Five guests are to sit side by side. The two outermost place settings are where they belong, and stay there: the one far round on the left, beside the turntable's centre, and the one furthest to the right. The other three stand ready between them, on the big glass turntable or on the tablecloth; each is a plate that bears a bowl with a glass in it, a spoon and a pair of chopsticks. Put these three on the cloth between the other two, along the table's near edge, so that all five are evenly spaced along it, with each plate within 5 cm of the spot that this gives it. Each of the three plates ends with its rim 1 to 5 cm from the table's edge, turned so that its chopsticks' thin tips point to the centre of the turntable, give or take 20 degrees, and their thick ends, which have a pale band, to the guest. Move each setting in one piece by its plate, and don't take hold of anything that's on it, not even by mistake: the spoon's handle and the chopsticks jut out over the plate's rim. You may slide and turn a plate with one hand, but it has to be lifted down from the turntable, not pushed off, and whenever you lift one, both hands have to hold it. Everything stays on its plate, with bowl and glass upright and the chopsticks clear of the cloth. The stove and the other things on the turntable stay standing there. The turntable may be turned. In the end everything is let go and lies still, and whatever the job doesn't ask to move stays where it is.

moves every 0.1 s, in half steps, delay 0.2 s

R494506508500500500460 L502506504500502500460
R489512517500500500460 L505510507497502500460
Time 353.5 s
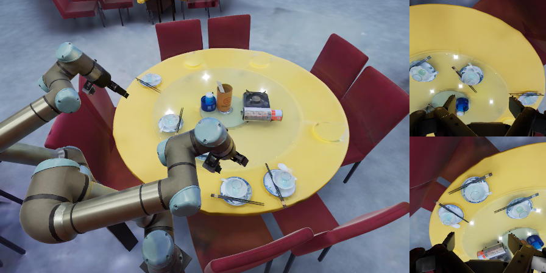C550 R519683383526588539419498559087 L396679473529588537421500561088

R484518523500500500460 L507514511497504500460
R484518523499502502460 L509514512496502499460
R484518523500502503464 L509512512498504499463
R484518523500504503475 L509516512496502499473
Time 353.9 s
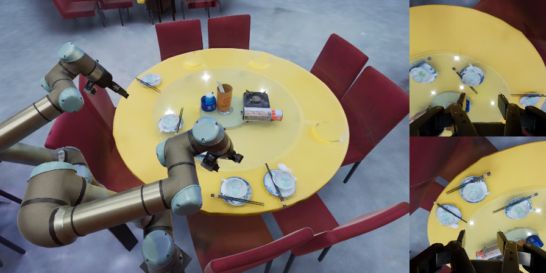C550 R517685386526588539419498559050 L396681474530589536422501563052

R484518523500502503489 L507516511497504500484
R483518522498504503500 L507516513496504499500
R484518523 L509514512
R483518525500504503500 L509514512496504499500
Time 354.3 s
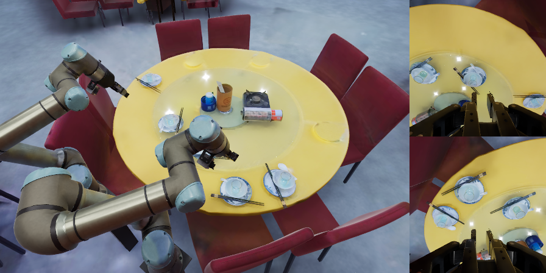C550 R514688390526589538421497561019 L398684476531589533423503564020

R483520525500504503500 L507514511496504499500
R481518524501504506500 L506514512494504501500
R483520522499504504500 L509512512497504500500
R485518522 L509512512497504500500
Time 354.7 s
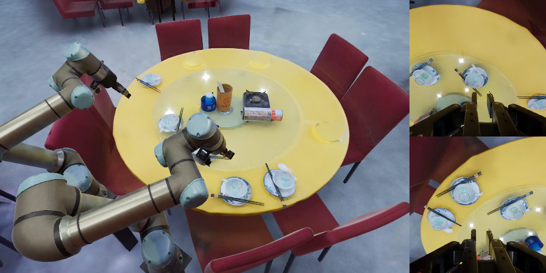C550 R511691394525589537422496563019 L399686478532590530425505566020

R484518523500504503500 L509514512496506499500
R484518523499504504500 L507516513496504499500
R481518524499506504500 L509514512496504499500
R484518523499506504500 L509512512497504500500
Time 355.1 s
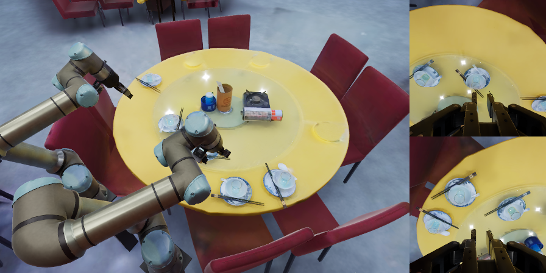C550 R508695398524590537424494564019 L401689480533591527427506568020

R483518525500506503500 L509514512494506501500
R484518523499504504500 L507512513496506499500
R481520524499504504500 L507512513496504499500
R483518522 L507514513497504500500
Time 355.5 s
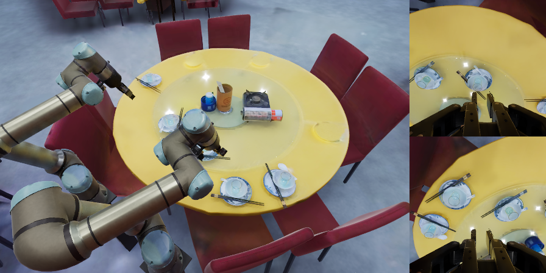C550 R505698402523591536426492567019 L402692482533591523429508570020

R484516523500504503500 L509514512496504499500
R483516522500504503500 L507512513496506499500
R484518523501506506500 L507512513496506499500
R481518524501506506500 L509514515496506502500
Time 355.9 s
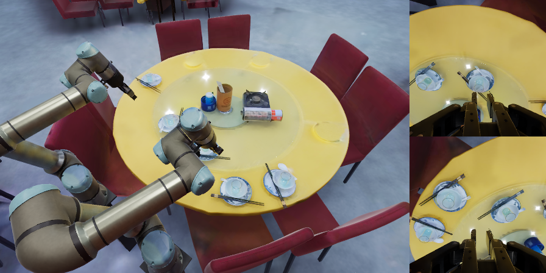C550 R502701406522591535428491569019 L404694484534592520431510572020

R483518525501506506500 L507514513496504499500
R481518524499504504500 L509512515496504499500
R483518522499504504500 L507512513496504499500
R483518522499504504500 L510512513494506501500
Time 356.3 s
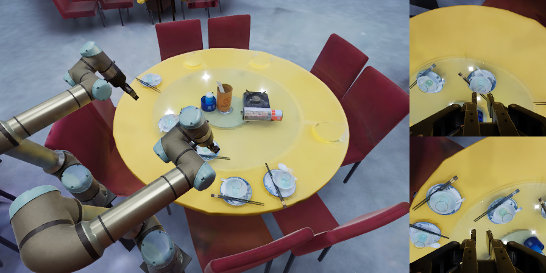C550 R499704410520592534431488571019 L405697486535592516434512574020

R484516523502506504500 L507514513494506501500
R483518525502506504500 L507514513496506499500
R481518524501506506500 L507514513497504500500
R481518524499506504500 L509512515496504499500
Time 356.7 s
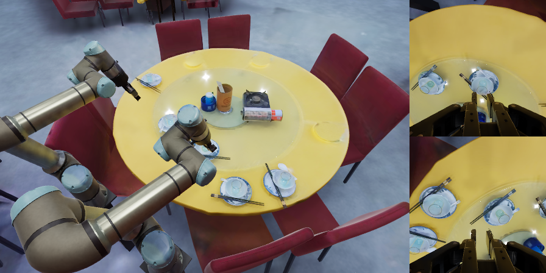C550 R496707414518592534433486573019 L407699488535593512436515576020

R481518524499506504500 L509514515494504501500
R483514525500506503500 L506514515494506501500
R481516524501504506500 L507514513496506502500
R483516522501504506500 L506514515496506499500
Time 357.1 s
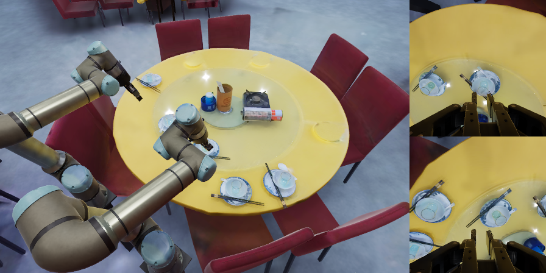C550 R493710419517593533436485576019 L408702490536593508438517577020

R483516522502504504500 L509514515496506499500
R481516524502506504500 L508514516494506501500
R481516524502506504500 L509514515494506501500
R481516524501506506500 L506514515494504501500
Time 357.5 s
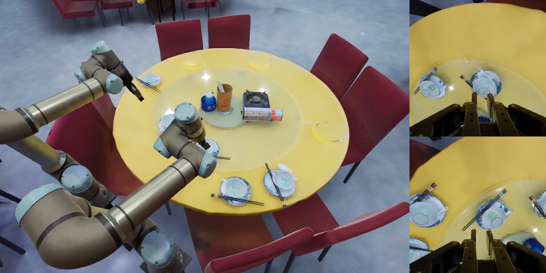C550 R490713423515593533439482577019 L409705493536593504441519579020

R481516524501506506500 L508514516496504499500
R481516524501506506500 L508514516496506502500
R483514525502506504500 L508516516494506501500
R483514525500506503500 L509514515494506501500
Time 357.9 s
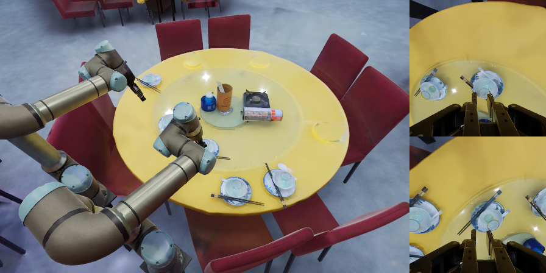C550 R487716427513593533443480579019 L411707495535594500444521580020

R481514524500506503500 L508514516494504501500
R481516524501506506500 L508514516494506501500
R481514524503506505500 L506516518494506501500
R480516525502506507500 L508516516496506499500
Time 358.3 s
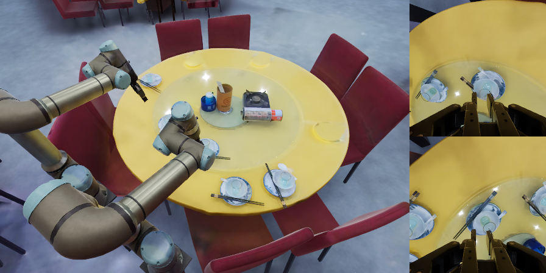C550 R484719431512594533446478581019 L412710498535594495447524581020

R479514524502504504500 L508516516496506502500
R479516524501504506500 L508514516496506502500
R480514525502506504500 L508514519494506501500
R481514524501506506500 L508516516494504501500
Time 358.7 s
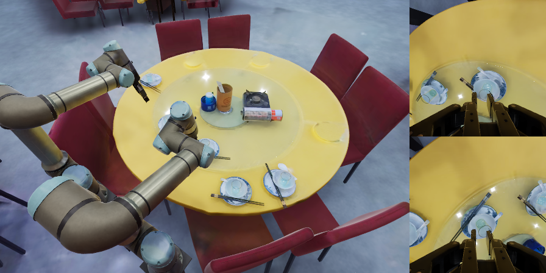C550 R480722435510594534450476583019 L414713500534594491450526582020

R481514524502506504500 L508516519494504501500
R481512524502506504500 L509516517496506502500
R479514524503506505500 L508516519494506501500
R479516524501506506500 L506516518494506501500
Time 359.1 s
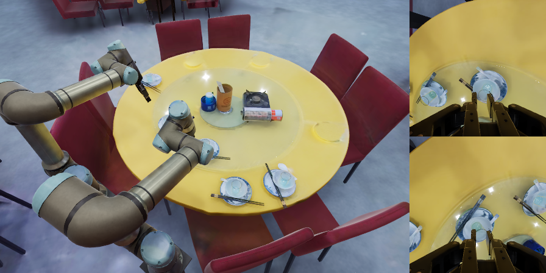C550 R477725439509594534454474585019 L415716503533594487452528583020

R480514525503506505500 L507516521494506501500
R479514524502506504500 L508516519494506501500
R480512522502506504500 L508516519494506501500
R477516523501506506500 L506516518494506501500
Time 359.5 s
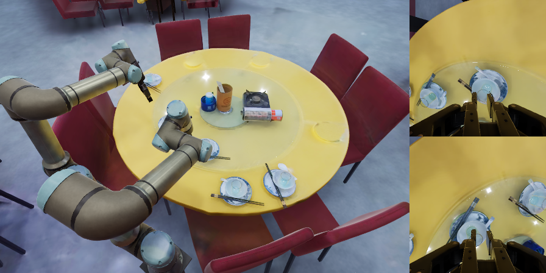C550 R473727443507593535458471586019 L417719507532593483455531584020

R480514525503506505500 L508516519496506502500
R480514525503506505500 L508518519496506502500
R479514524503506505500 L508518522496506502500
R477514523502506504500 L508518522494506501500
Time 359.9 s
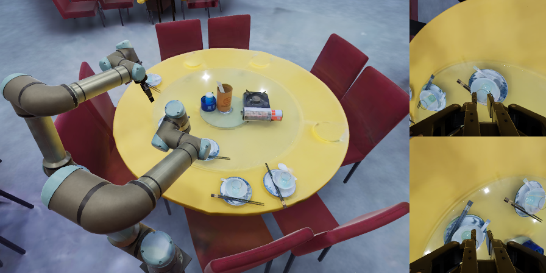C550 R470730447506593536462469587019 L418722510530593479458533585020

R479512524502506504500 L508516522494504501500
R479514524502506504500 L508516519494504501500
R480512525503506505500 L507518521496506502500
R479512524503506505500 L507518521496506502500
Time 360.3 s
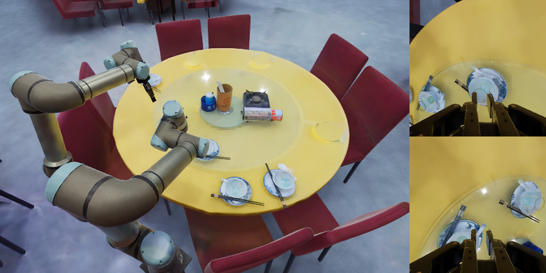C550 R466733451505593537466467588019 L420725513529592475461536585020

R477514523503506505500 L507518521496506502500
R479514524502506504500 L507518521494506501500
R479514524503506505500 L508518522493506502500
R479514524503506505500 L508518522493506502500
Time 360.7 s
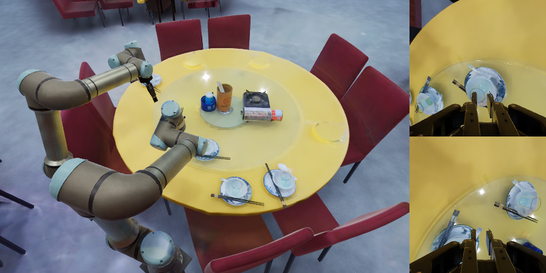C550 R463735455504592539471464589019 L421728516527592471464537585020

R479512524503506505500 L508518522496506502500
R477514523502506504500 L507520521496506502500
R477512523502506504500 L507520521496506502500
R477512523503506505500 L507518521493504502500
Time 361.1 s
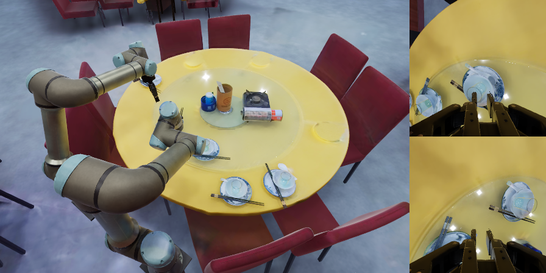C550 R459738459502592540475462589019 L423731520525591467467540585020

R479514524503506505500 L508520522496506502500
R479514524503506505500 L508520522496504502500
R479514524503506502500 L507522521496506502500
R479512524505506504500 L508520519494506501500
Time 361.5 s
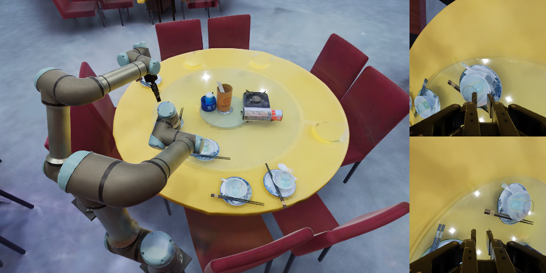C550 R455740463501591542480459589019 L424735524522590463469542585020

R479514524505506504500 L507520521494506501500
R479514524503506505500 L508520522496506502500
R479514524502506504500 L508520522495506503500
R479512524502506504500 L507520521496506502500
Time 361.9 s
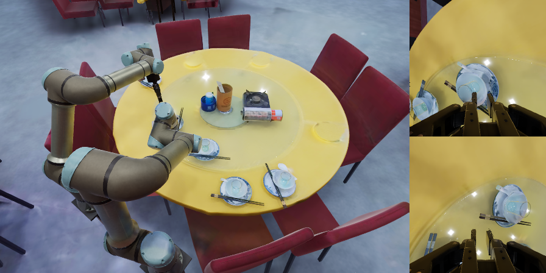C550 R452743467501590544485457589019 L425738527520589460472545585020

R480514522505506504500 L509522517496504502500
R480516522505506504500 L508524516496504502500
R481518524505506504500 L508524516496504502500
R480518522502504504500 L508524516496506502500
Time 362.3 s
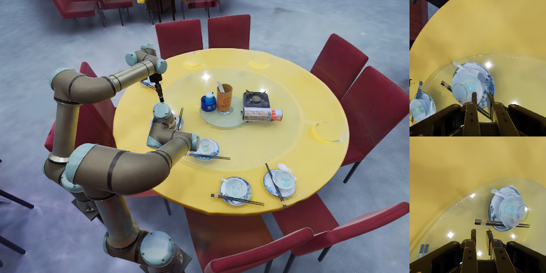C550 R448745471500589546489455589019 L427742530518588457474547585020

R481516524502504504500 L508524516496506502500
R480516525502506504500 L509524517496506502500
R480516525505506504500 L508522516496506502500
R488510516 L507514511
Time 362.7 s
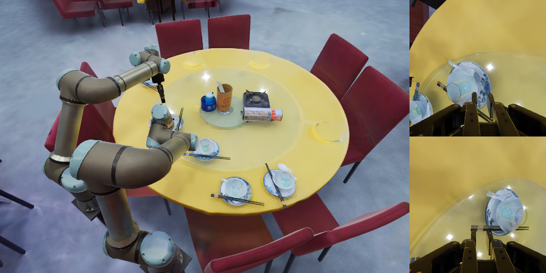C550 R445748475499588547493453588019 L428746533515587454476548584020

R490510513 L504514508
R489512511500502503500 L506516505
R486516517502504501500 L507520508
R489512517503504502500 L507518508499500502500
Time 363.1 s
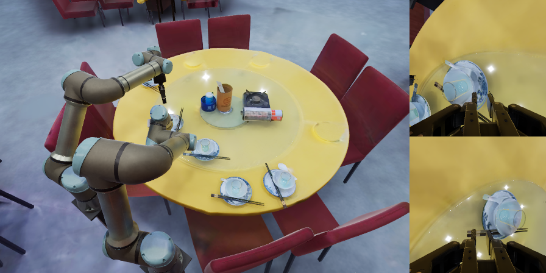C550 R442751478499587549495451587019 L429749535514587452477550584020

R490512515 L505518507
R493510512502502501500 L505516507
R494506508 L503510502
R494506508 L504510501
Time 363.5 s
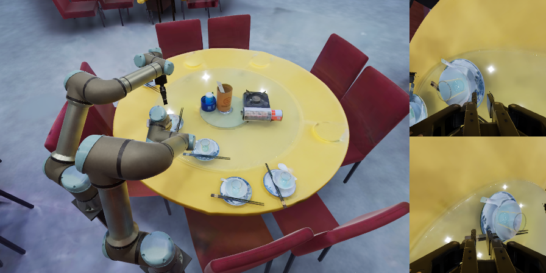C550 R441753481499587550498450587019 L430752536513587452477550584020

R495508509 L503510500
R494510511 L503512500
R497508508 L503512500
R497506508 L503512500
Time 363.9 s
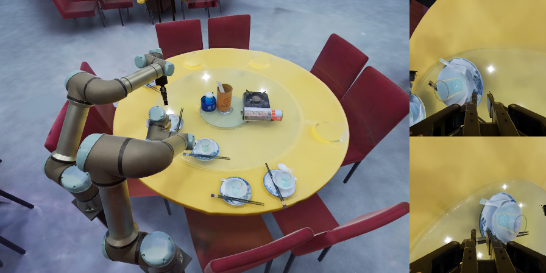C550 R440755482500587550498450587019 L430754536513587452477550584020

R497506508 L503512500
R497506508 L503510500
R496506505 L503510500
R496506505 L503508500
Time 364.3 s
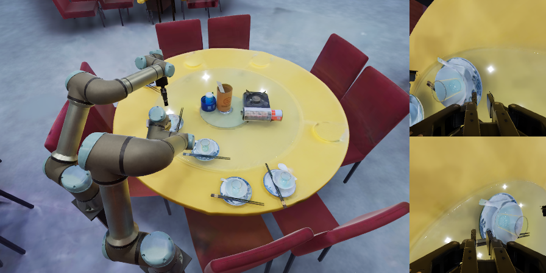C550 R439756483500587550498450587019 L431755536513587452477550584020

R496504505 L501508498
R498504506 L503506500
R499502504 L501506498
R499504504 L502506497
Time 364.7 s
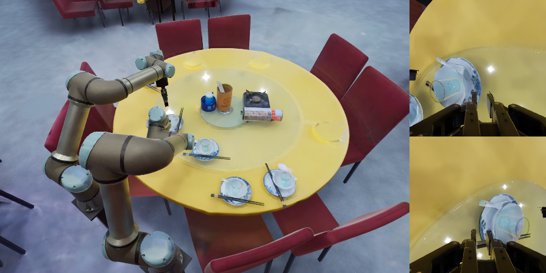C550 R439757484500587550498450587019 L431756536513587452477550584020

R499504504 L502506497
R498504506 L502506497
R499504504 L503504500
R498504503 L501504498
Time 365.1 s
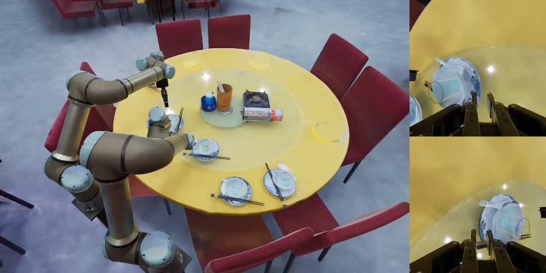C550 R439758484500587550498450587019 L431758536513587452477550583020

R498504503 L503504500
R498506503 L502506497
R499504504 L502504497
R499502504 L501504498
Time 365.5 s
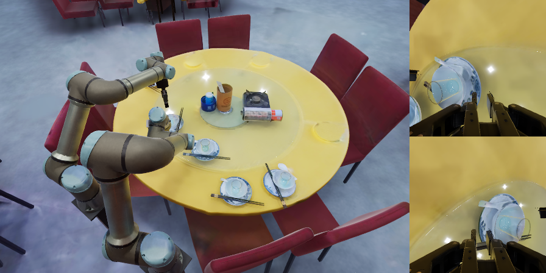C550 R439758485500587550498450587019 L431758536513587452477550584020

hold
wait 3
R501510506 L502508494
R501518511 L504518488
R501518508 L504518488
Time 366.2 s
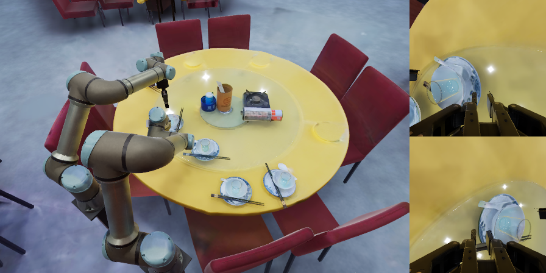C550 R439759485500587550498450587019 L431759536513587452477550584020

R501516508 L505514491
R501516508 L503514490
R503518510 L504516488
R503516510 L504514488
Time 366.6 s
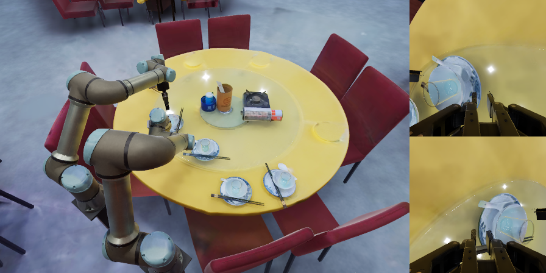C550 R439762487500587550498450587019 L432762534513587452477550583020

R501514508 L505512491
R500516510 L503514490
R501512508 L503510492
R501512508 L502510491
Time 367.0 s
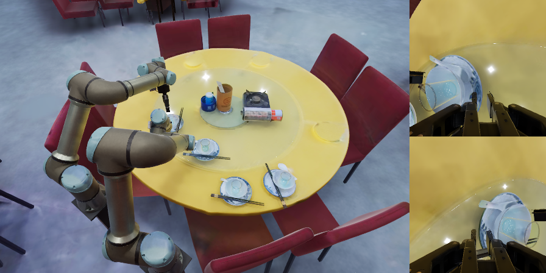C550 R439765489500587550498450587019 L433765532513587452477550583020

R501510506 L502508494
R501510506 L502508494
R501510506 L502508494
R501508506 L502508494
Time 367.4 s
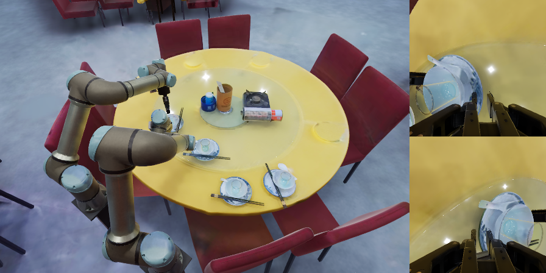C550 R439767490500587550498450587019 L433767531513587452477550583020

R501508506 L501506496
R500504503 L502502497
R500504503 L501504496
R500504503 L501504496
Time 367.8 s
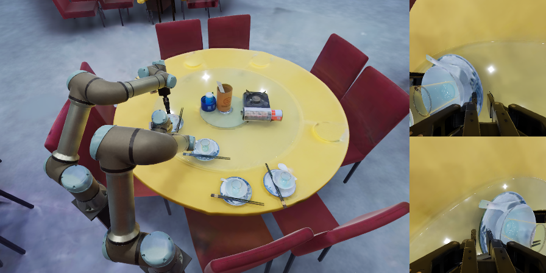C550 R439769491500587550498450587019 L433768530513587452477550583020

R499506504 L500504497
R499506504 L501504496
R500504503 L502504497
R500504503 L502504497
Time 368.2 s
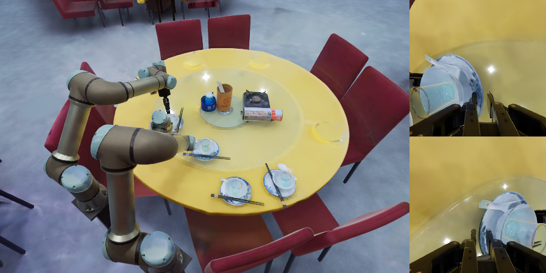C550 R439769491500587550498450587019 L433770529513587452477550583020

R500504503 L501502498
R500506503 L501504496
R500504503 L501504496
R500504503502500501494 L501504496500502500494
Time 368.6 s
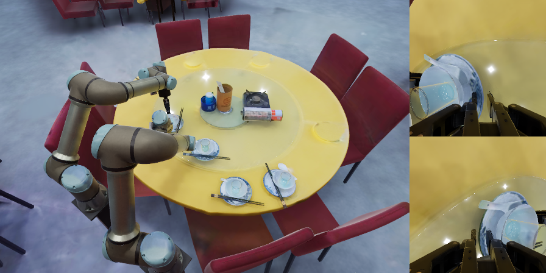C550 R439770492500587550498450587019 L434770529513587452477550584020

R500504503502500501494 L501502498500502500494
R499504502499500502490 L500502497500502500489
R500504500499500502495 L500502497500500500495
R502502501500500500491 L500502497500500500491
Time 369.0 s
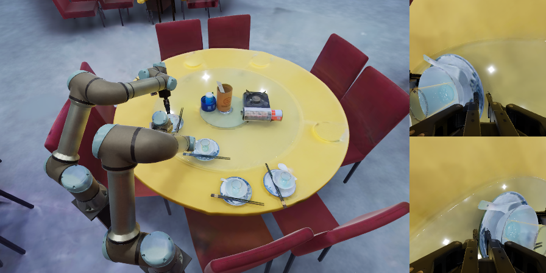C550 R439771492499586550498450586013 L434771528513587452478550584014

R500502500500500500495 L500502500500500500495
R503502500500500500491 L500502500500500500491
R503500500500500500493 L501502498500500500491
R500500500500500500493 L501502498500500500491
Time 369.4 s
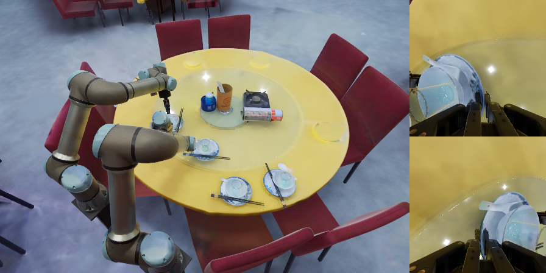C550 R439771492499587550498450587007 L434771528513587452478550584009

R500500500500500500493
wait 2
R501498498 L500498497
R501494498 L498494499
R500488500 L500486500
R500480500 L500480500
R502474501 L502474501
